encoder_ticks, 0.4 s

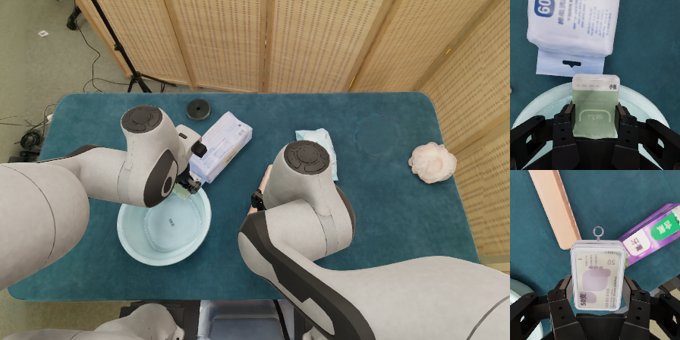R joints 34 -22 -5 -165 10 140 15, 278 -65 157, -11 10 -99, -61 -79 -1, 55. L joints -1 -6 -10 -156 -2 149 -22, 384 178 116, -3 0 -100, -53 -85 2, 42. Camera 140 -24 854, 37 1 -93, 3 -100 0
2438,1800,1996,175,2159,3641,2220,55,2035,1985,1936,268,2021,3743,1801,42

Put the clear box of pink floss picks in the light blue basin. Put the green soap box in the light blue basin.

2446,1844,2003,201,2197,3645,2212,15,2071,1902,1998,148,2022,3801,1937,2
